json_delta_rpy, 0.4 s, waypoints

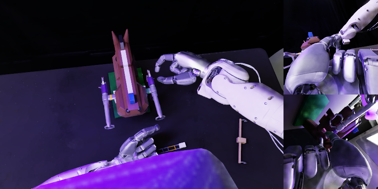R 543 -93 141, 0 82 -57, -100 -3 -5, 20, tips -47 -77 193, -44 -107 197, -27 -77 97, -7 -80 92, 12 -87 82. L 366 -51 146, 31 -60 74, 17 -73 -67, 4, tips -42 84 184, -40 101 189, -27 81 96, -7 82 90, 12 88 79. Camera 173 13 798, 42 -6 -91, -13 -99 0

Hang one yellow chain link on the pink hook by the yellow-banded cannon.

{"right": {"position": {"x": 0.0, "y": 0.1, "z": 0.1}, "rotation": {"roll": 0.0, "pitch": -0.1, "yaw": 0.1}, "grip": 0.23, "thumb": {"thumb_x": 0.3, "thumb_y": -0.7, "thumb_z": -0.3}, "index": {"index_x": 0.2, "index_y": 0.6, "index_z": -0.2}}, "left": {"position": {"x": -14.5, "y": 26.8, "z": -8.4}, "rotation": {"roll": 16.7, "pitch": -12.9, "yaw": -4.3}, "grip": 0.16, "thumb": {"thumb_x": -1.8, "thumb_y": -3.6, "thumb_z": 1.9}, "index": {"index_x": -1.1, "index_y": 3.1, "index_z": 1.6}, "middle": {"middle_x": 0.1, "middle_y": -0.1, "middle_z": 0.1}}}
